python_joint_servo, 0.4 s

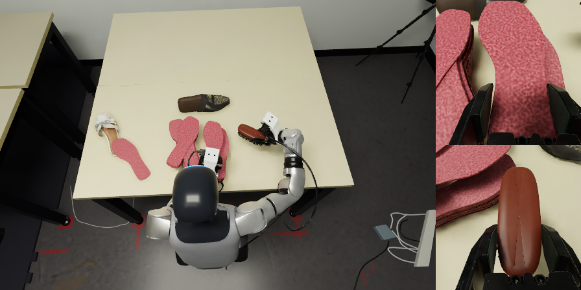R joints -51 -63 10 27 27 29 75, 355 -213 139, 44 67 -60, 83 -56 -2, 43. L joints -40 -1 -33 -31 -65 70 87, 292 -31 99, 87 -14 -47, -21 -97 -10, 56. Camera -139 -43 1031, 46 -1 -89, -5 -100 -1
right.servo_j([-0.894, -1.099, 0.181, 0.476, 0.474, 0.506, 1.314])
right.gripper.move(0.043)
left.servo_j([-0.695, -0.010, -0.572, -0.538, -1.137, 1.223, 1.521])
left.gripper.move(0.056)

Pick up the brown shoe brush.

right.servo_j([-1.006, -1.058, 0.245, 0.587, 0.448, 0.436, 1.379])
right.gripper.move(0.000)
left.servo_j([-0.700, -0.027, -0.647, -0.507, -1.103, 1.168, 1.512])
left.gripper.move(0.045)
